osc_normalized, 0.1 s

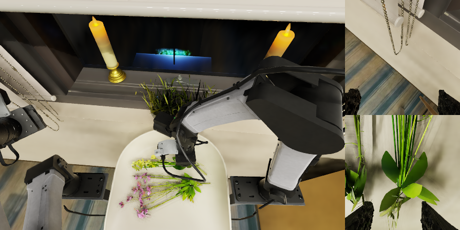R 107 -56 -32, -14 -2 -99, 99 6 -14, 47. L 131 404 182, 56 40 -73, 58 -81 0, 74. Camera -79 -23 573, 54 2 -84, 2 -100 -1

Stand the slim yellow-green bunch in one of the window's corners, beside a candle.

[-0.008, 0.002, -0.053, 0.000, 0.000, 0.000, 0.02, 0.000, 0.000, 0.000, 0.000, 0.000, 0.000, -0.58]
